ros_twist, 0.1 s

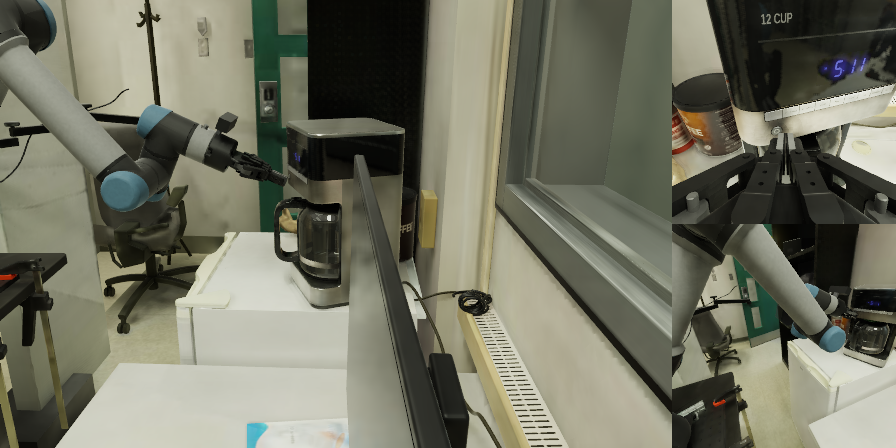R 766 110 244, 91 -1 -42, -1 -100 0, 1. Camera 875 -1031 522, 1 95 -32, 100 -1 1

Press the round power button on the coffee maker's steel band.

twist: {linear: {x: 0.011, y: -0.001, z: -0.005}, angular: {x: 0.00, y: 0.00, z: 0.00}}
gripper: {position: 0.000}
